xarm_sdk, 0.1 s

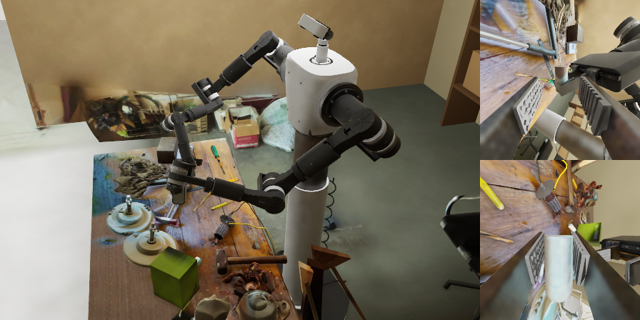R 532 -15 167, 0 81 -58, 26 56 79, 26. L 587 40 209, -27 -80 -53, -22 -49 85, 40. Camera 871 1473 1297, -28 -78 -56, -94 34 0
right.set_servo_cartesian([531.7, -14.6, 167.3, 126.4, -12.0, 171.3])
right.set_gripper_position(277)
left.set_servo_cartesian([587.0, 39.9, 209.0, 122.1, -2.4, -20.1])
left.set_gripper_position(429)

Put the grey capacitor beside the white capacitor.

right.set_gripper_position(0)
left.set_servo_cartesian([585.7, 34.9, 205.6, 122.2, -2.4, -20.1])
left.set_gripper_position(514)
